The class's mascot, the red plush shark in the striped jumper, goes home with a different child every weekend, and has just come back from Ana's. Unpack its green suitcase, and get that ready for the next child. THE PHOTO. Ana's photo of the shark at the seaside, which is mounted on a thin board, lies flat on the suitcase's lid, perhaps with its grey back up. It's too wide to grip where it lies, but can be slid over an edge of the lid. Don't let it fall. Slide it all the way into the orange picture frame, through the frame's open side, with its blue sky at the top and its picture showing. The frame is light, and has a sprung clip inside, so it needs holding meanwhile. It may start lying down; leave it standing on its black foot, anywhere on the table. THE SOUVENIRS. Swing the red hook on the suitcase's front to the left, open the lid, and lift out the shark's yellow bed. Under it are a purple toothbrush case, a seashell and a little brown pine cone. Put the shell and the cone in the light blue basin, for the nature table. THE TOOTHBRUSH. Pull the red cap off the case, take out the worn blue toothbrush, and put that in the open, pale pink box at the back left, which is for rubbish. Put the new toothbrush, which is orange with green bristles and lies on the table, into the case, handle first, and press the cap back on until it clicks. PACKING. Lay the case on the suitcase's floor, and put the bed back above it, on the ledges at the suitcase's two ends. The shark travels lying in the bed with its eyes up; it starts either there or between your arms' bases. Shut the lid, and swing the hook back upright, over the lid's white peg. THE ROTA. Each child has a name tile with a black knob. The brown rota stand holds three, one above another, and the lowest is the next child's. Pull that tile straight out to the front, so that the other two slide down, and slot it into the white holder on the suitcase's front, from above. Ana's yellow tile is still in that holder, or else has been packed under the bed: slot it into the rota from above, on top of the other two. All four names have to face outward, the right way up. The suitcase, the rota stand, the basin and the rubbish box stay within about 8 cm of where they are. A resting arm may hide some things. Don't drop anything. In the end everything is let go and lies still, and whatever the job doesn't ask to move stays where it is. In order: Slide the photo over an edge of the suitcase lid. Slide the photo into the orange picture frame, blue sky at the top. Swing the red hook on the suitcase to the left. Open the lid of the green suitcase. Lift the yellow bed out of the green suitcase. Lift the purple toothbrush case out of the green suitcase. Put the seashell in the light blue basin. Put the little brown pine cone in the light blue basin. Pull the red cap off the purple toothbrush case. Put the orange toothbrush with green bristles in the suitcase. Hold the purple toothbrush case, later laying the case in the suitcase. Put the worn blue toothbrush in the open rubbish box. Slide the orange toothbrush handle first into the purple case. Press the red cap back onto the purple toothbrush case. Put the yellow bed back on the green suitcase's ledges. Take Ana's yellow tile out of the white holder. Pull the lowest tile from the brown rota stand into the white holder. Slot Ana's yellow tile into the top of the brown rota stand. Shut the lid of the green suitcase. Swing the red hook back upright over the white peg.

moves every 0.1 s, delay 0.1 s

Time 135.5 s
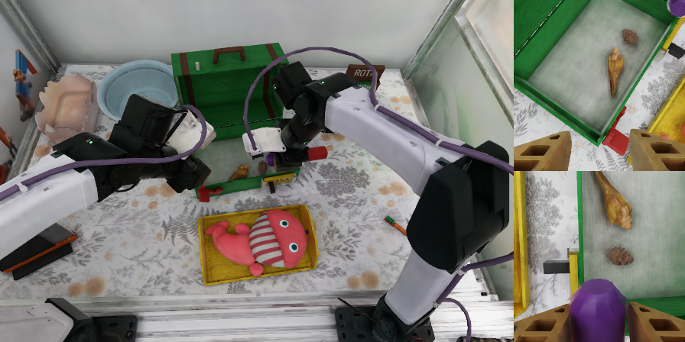C561 R522647338475597507479487597033 L479639330543579543572499430038

R531469473497501505490 L523499510502514493500
R536469469496502505490 L524500512502515493500
R530472472497501505490 L522500509502513493500
R529471472497501505490 L522500509502514493500
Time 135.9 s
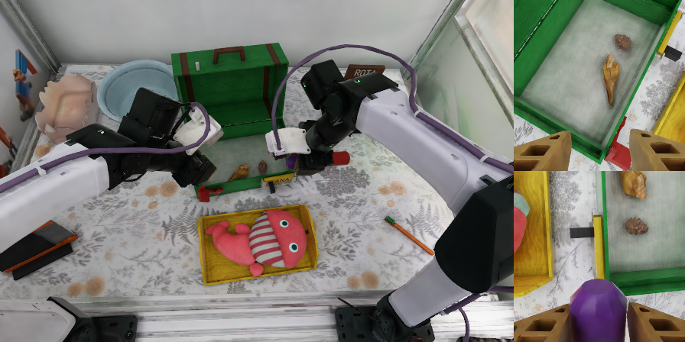C561 R533642333473596507485489598033 L482641333547579539565499424038

R530471471497502506490 L523500509502514493500
R535470469496504506490 L524502512501515493500
R526474473497502505490 L520501508501513494500
R524474471497505506490 L520503506500514494500
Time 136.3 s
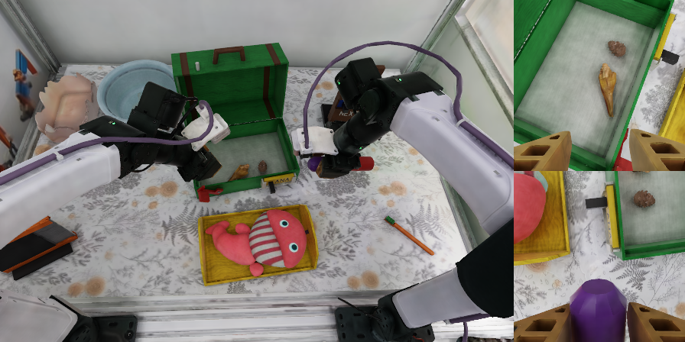C561 R544636329471596507492490599033 L485643336551579535558498418038

R525475469496507507490 L521505506500516494500
R525475469496508507490 L521506506499515494500
R527473468496514508490 L521512504498517494505
R525475465496517509490 L522514502497519494505
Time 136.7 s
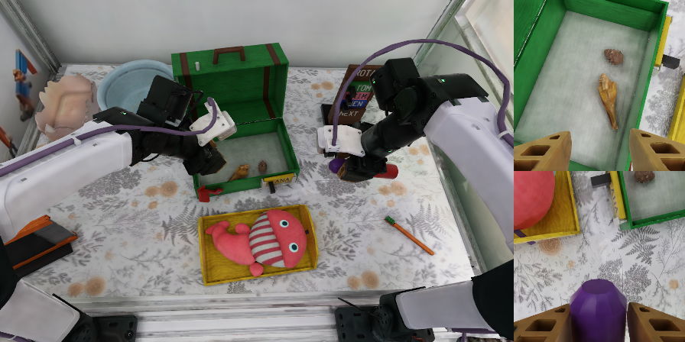C561 R553632325469595509503492600033 L488645339555578530549499413039

R522478461494521509490 L525516504497521494500
R518480460494524510490 L525517503497522494500
R512480466494526509490 L525518502497523493500
R510481472494527508490 L525518500498523493500
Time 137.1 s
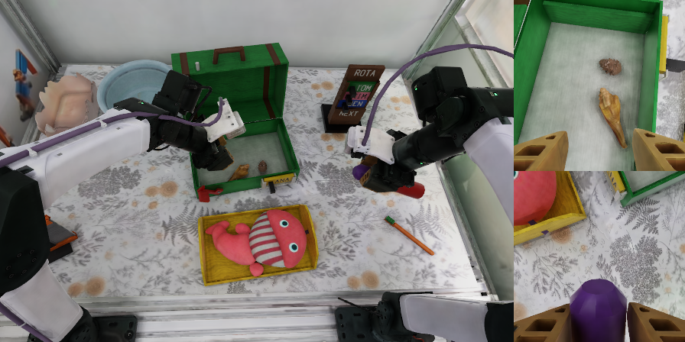C561 R563627318467594514525495597033 L494649344560577521535499406043

R505481483495526506490 L525518497498522493500
R502483489495523505490 L523517493497520493500
R500484492496520504490 L521515490496518493500
R501485493498515503490 L517511488496514494500
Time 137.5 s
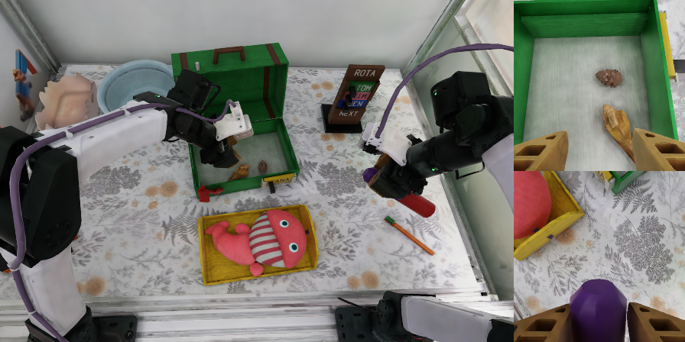C561 R565625315468593517548501588033 L499654348564576513519500402043

R499484495500511503490 L515509489496511494500
R497484497501508502490 L513509490496509494500
R495483498501506503490 L513510493496508495500
R495483500502505503490 L514511494495508495500
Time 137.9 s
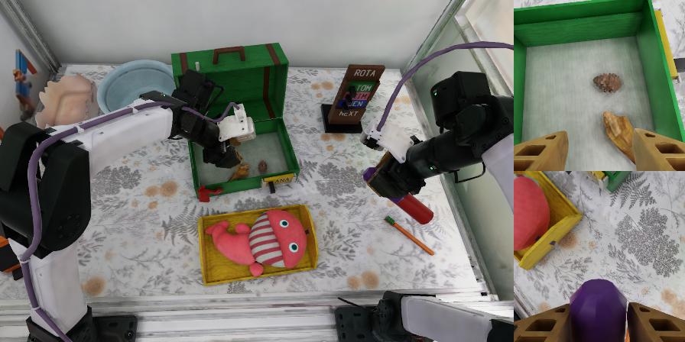C561 R565625315468593517558505581033 L500656348566575509512502401043

R494483502503505503490 L514511495496507495500
R493484502502504503490 L513510493496507495500
R494484502503503503490 L511509490495506495500
R496484502503502502490 L511506491495506495500
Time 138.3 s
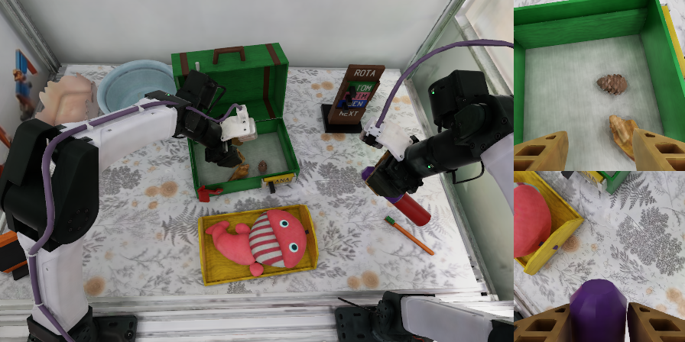C561 R564624315467593517562507578033 L501658350566575508510503401043

R497486501503501502490 L510505491495505494500
R497486501503500502490 L510504490495505495500
R497486501503500502490 L510505489494505495500
R497486500503499502490 L510506489494505495500
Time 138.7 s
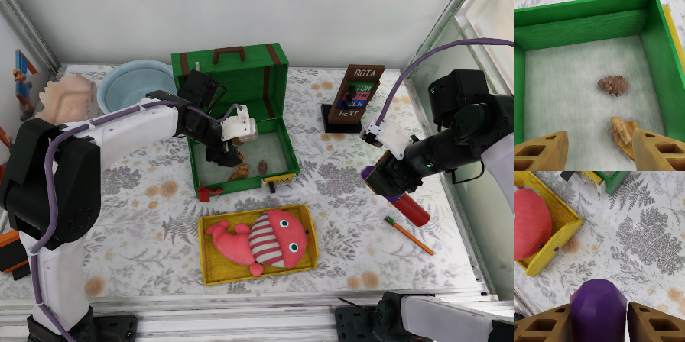C561 R564624316467593518563507577033 L502659350566574508509503400043

R497489500503499501490 L507505491495504496500
R497493498 L505502492496503497500
R497496496 L504499494498502498500
R498497497 L503499496
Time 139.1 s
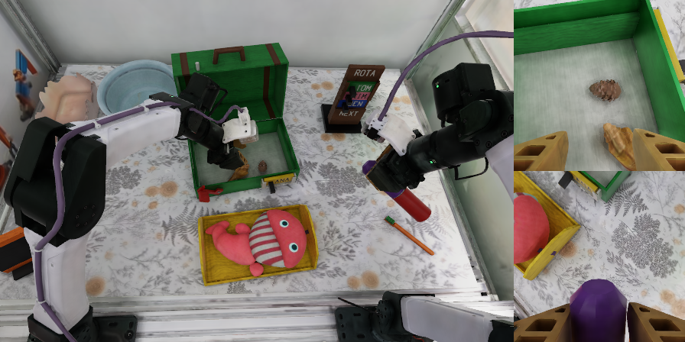C561 R564621317467592520563505578033 L503660349569572503506499400043

R498498497 L501500497
R499498498 L500501498
R499498498
R500498499
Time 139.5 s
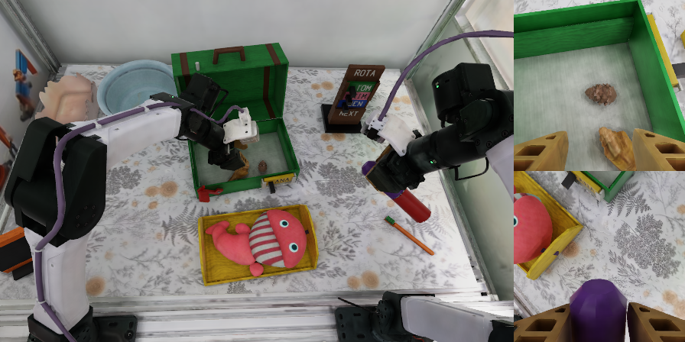C561 R563621316466592520562506578033 L504660348570572502505498400043

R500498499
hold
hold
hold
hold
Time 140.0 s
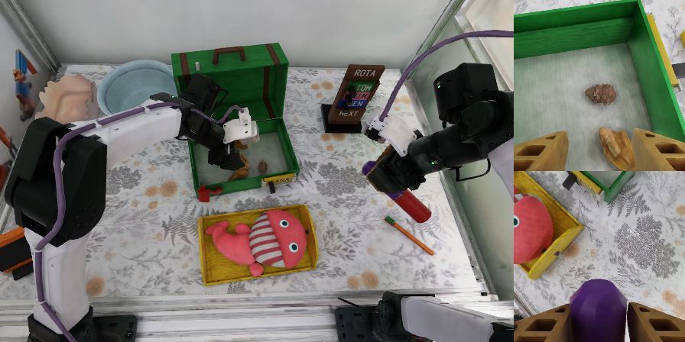C561 R563621316466592520562506578033 L504660348570572502505498400043

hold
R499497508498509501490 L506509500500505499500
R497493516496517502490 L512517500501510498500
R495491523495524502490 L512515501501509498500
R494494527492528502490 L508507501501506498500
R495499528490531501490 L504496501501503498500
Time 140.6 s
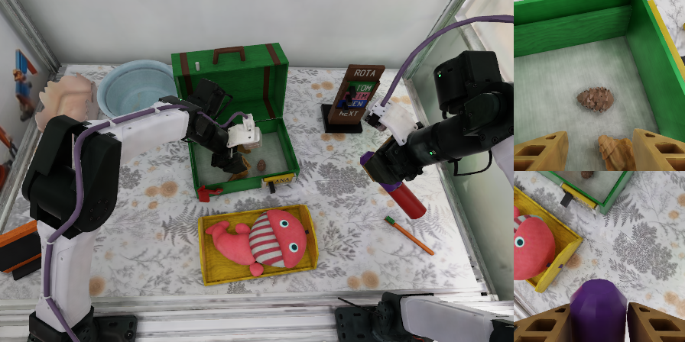C561 R560616319465591524571509570033 L506665348569572497498498400043

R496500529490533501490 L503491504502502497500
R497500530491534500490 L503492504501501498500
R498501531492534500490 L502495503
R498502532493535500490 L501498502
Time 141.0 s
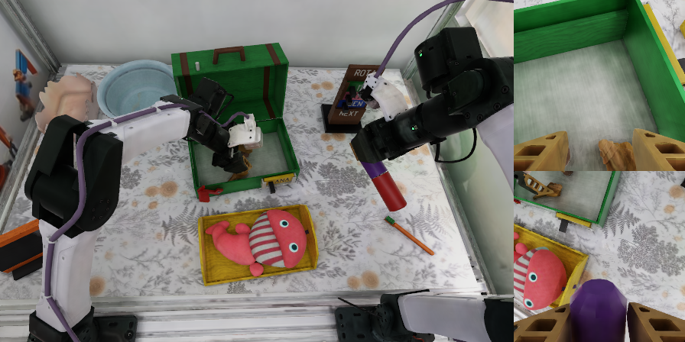C561 R555613326468591525586517548033 L507664348570571497496500400043

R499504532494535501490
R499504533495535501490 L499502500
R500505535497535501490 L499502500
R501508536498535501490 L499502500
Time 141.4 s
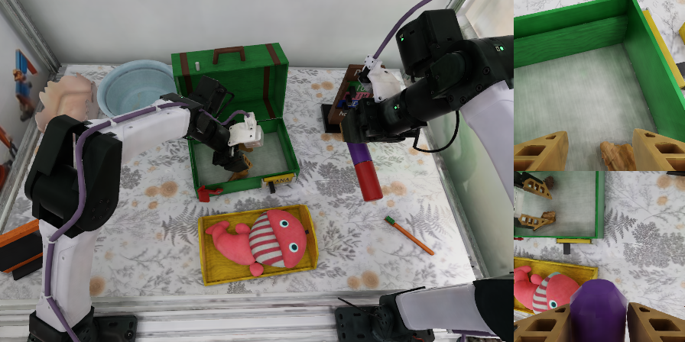C561 R552612331472592527595523519033 L507663348571571497496500400043

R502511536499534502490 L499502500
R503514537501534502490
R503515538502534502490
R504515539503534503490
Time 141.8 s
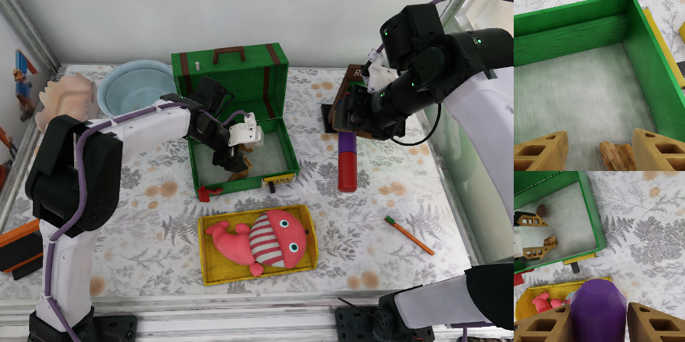C561 R550613336476593529595528489033 L507663348571571497496499400043

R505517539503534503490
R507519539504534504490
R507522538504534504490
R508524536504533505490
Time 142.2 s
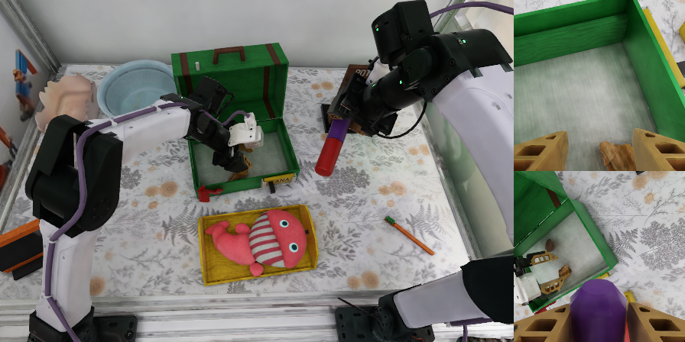C561 R549614342479591536586535463033 L507663348571571497496499400043

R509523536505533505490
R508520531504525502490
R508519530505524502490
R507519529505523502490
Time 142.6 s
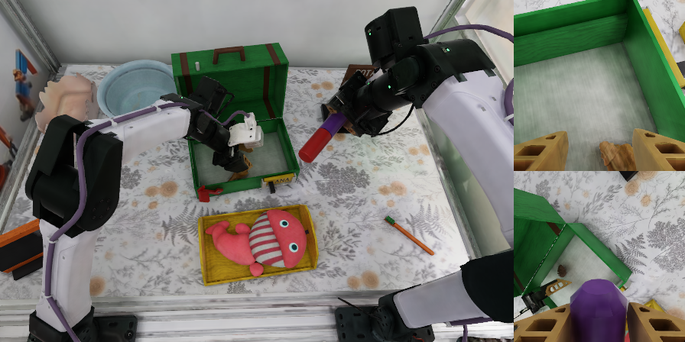C561 R550617347482589542571541443033 L507663348571571497496499400043

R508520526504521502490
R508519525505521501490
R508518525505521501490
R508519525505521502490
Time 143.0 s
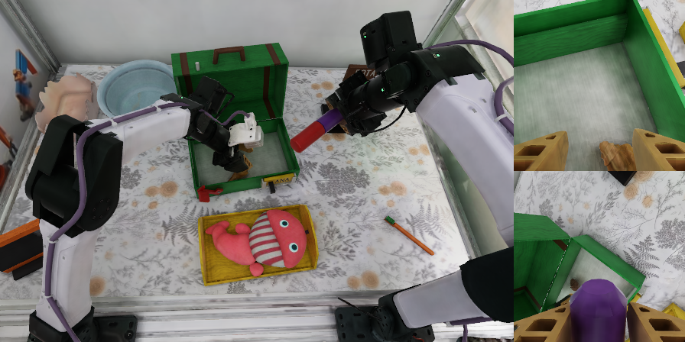C561 R550619350485588545558545432033 L507663348571571497496499400043

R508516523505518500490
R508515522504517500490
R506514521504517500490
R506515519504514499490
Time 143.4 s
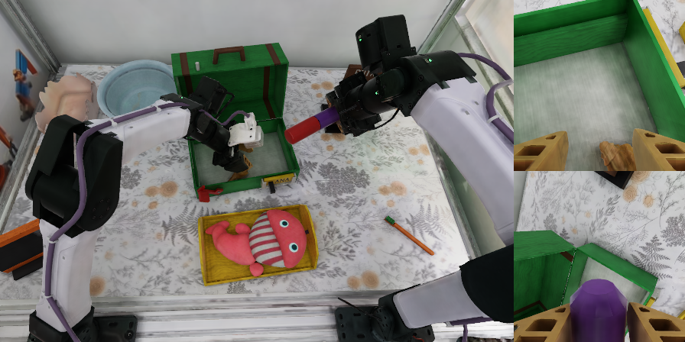C561 R550620352487586549546549426033 L507663348571571497496499400043

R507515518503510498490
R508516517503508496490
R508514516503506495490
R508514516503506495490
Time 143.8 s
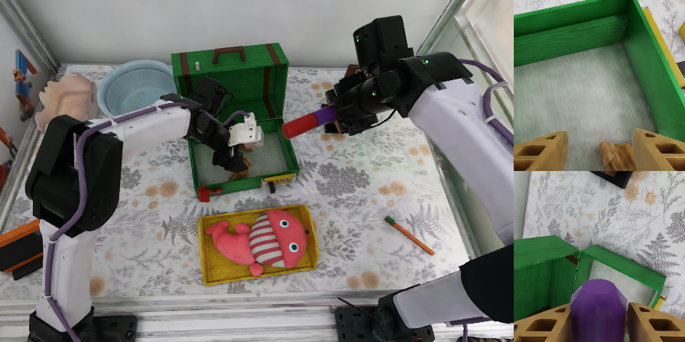C561 R549621353487586550540550423033 L507663348571571497496499400043

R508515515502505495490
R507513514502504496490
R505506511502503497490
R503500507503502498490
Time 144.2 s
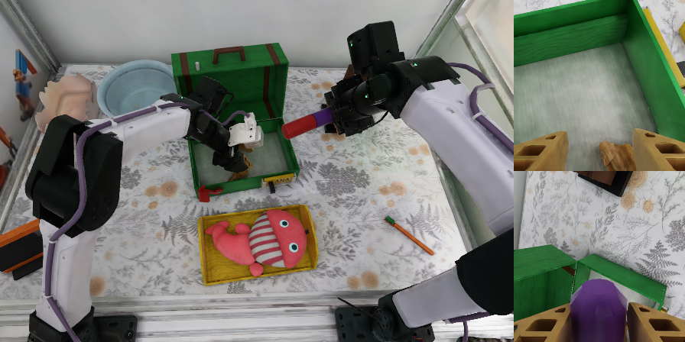C561 R550625355492586550539549422033 L507663348571571497496499400043

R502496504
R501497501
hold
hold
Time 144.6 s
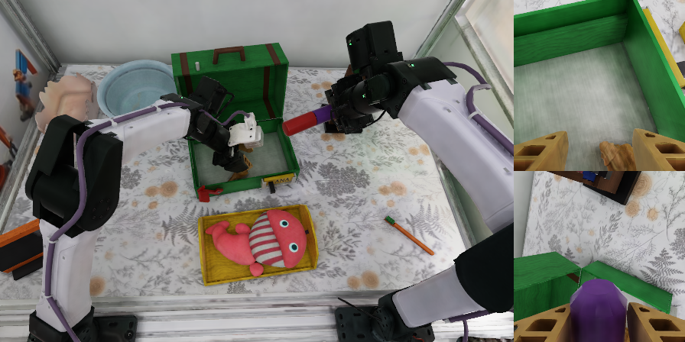C561 R551624357494585553539551423033 L507663348571571497496499400043

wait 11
L496494504497494504500
L493488506494487508500
L491490507491481512500
L492490508490478514500
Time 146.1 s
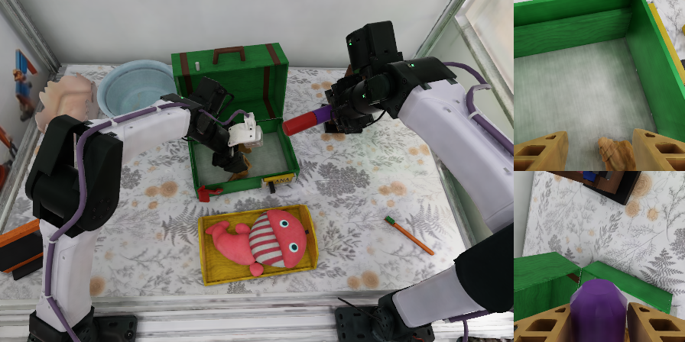C561 R551624357494585553539551423033 L506665348568573497501495400043

L494490507489476514500
L496492505489476515500
L495492503488476515500
L494492504488475516500
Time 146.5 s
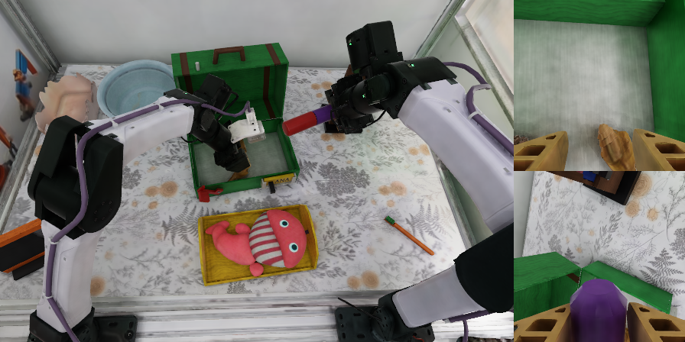C561 R551624357494585553539551423033 L504665349558581501523484404043

L493493503487474516500
L491496501487473516500
L490499497486473517500
L489499496487473517500
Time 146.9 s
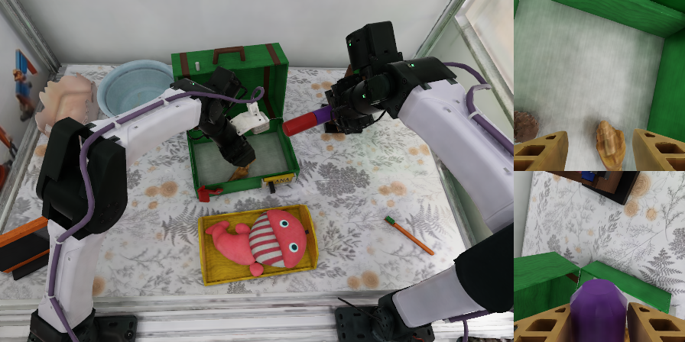C561 R551625357494585552539550423033 L504662350547588503546478414043

L490498496488473517500
L489497495489474516500
L488497494489474516500
L488498493490474516500
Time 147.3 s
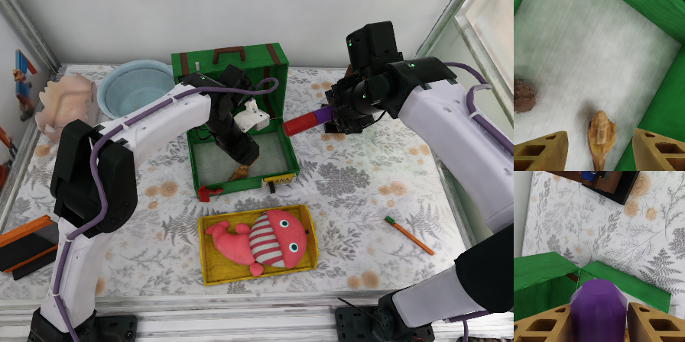C561 R551624357494585552539550423033 L503662348536593502567476430043

L487499492490474516500
L487499490491475515500
L487499490492476515500
L487498491492476515500
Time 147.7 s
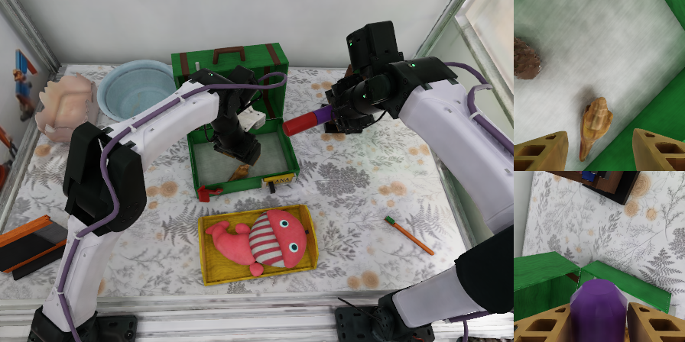C561 R551624356494585552539550423033 L501662346525597499584478450043

L489498494495481513500
L493496495496485510500
L496494495497488508500
L497494498498492506500
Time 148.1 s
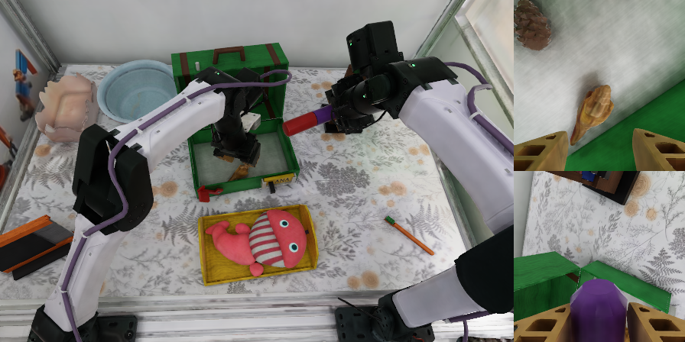C561 R551624356494585552539550423033 L501661344518598496592481466043

L496495498499494505500
L494497498500496505500
L494498499500498505500
L495498499500498504500
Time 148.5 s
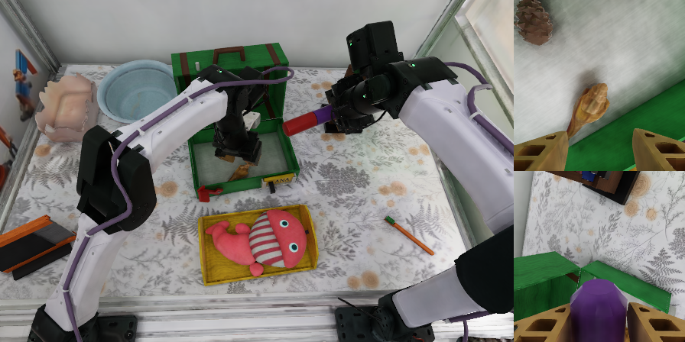C561 R551624356494585552539550423033 L501661344518598495594482471043

L495498499500499504500
L496498500501499504500
L498498500
L499500500
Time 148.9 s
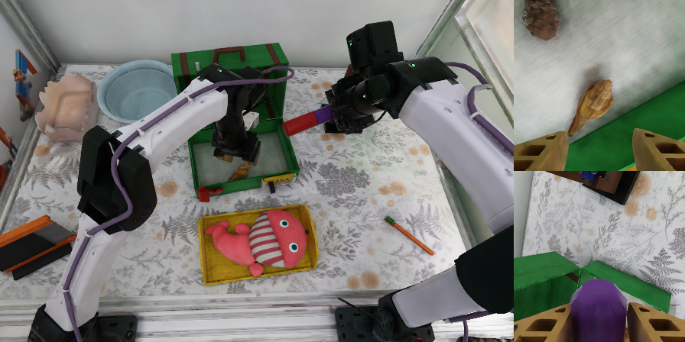C561 R551624356494585552539550423033 L500660343515599495595484472043

hold
hold
hold
hold
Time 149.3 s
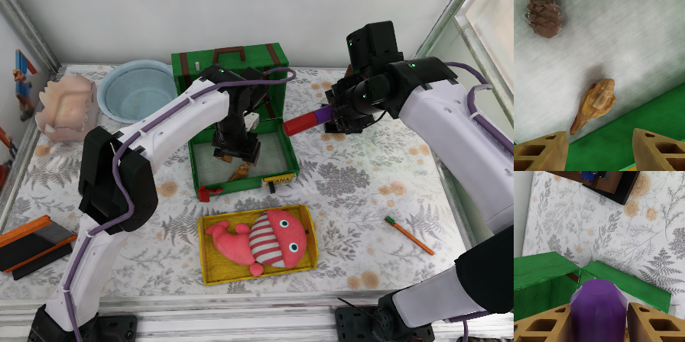C561 R551624356494585552539550423033 L500660343513599496595486472043

hold
L500501499498508497500
L500504498497516495500
L500506499497524493500
L502506499496529491500
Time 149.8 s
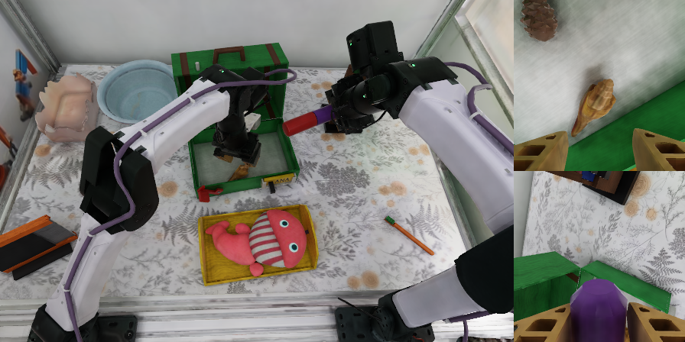C561 R551624356494585552539550423033 L500661343513599495593486465043

L505507504498525490500
L508507508501520490500
L509512501500514492500
L511515498500509493500
